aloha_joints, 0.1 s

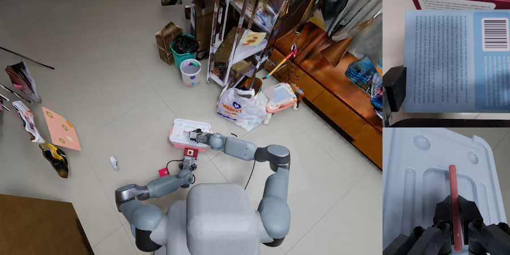R joints -2 65 -70 76 30 -17 -2, 587 72 206, 51 54 -67, 85 -18 50, 8. L joints 38 -57 50 -88 -82 9 -51, 402 90 42, 50 -5 -87, -9 -100 1, 85. Camera 32 57 1492, 42 0 -91, -2 -100 -1
[0.669, -0.992, 0.870, -1.528, -1.423, 0.164, -0.890, 0.84, -0.036, 1.126, -1.215, 1.324, 0.528, -0.298, -0.040, 0.08]

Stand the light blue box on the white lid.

[0.669, -0.992, 0.870, -1.528, -1.423, 0.164, -0.890, 0.76, -0.040, 1.129, -1.213, 1.322, 0.527, -0.292, -0.034, 0.24]
